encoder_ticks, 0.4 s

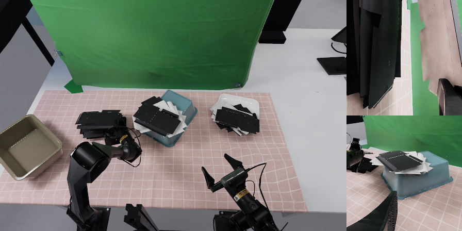R joints 30 11 -7 0 8 0, 174 -195 220, 85 50 -16, 51 -86 0, 100. L joints -35 113 -47 -74 -67 -52, 416 248 108, 83 51 -23, 29 -4 96, 1. Camera -101 -39 941, 56 1 -83, 2 -100 0
2390,2178,1966,2048,2136,2046,100,1645,3336,1518,1202,1285,1454,1

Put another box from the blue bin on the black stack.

2390,2178,1966,2048,2136,2046,100,1644,3343,1508,1201,1283,1453,0
